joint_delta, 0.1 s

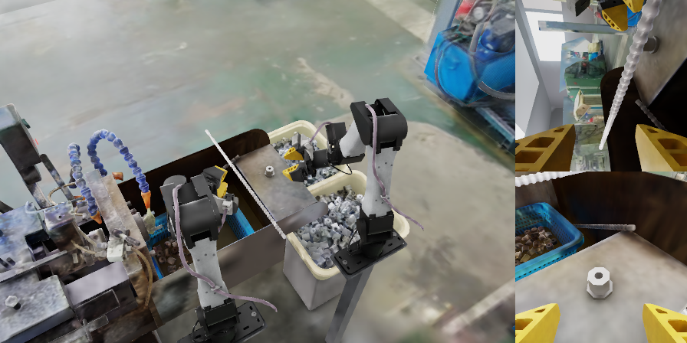R joints -18 111 36 22 -63 -47, 362 -190 52, 55 76 -35, 81 -59 -2, 60. L joints -8 108 34 58 58 99, 357 36 124, 38 -91 -16, -14 11 -98, 43. Camera -367 354 1105, 55 -33 -77, -51 -86 1

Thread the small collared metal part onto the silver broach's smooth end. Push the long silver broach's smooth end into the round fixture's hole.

R500500500501500500499 L494542513537537529499
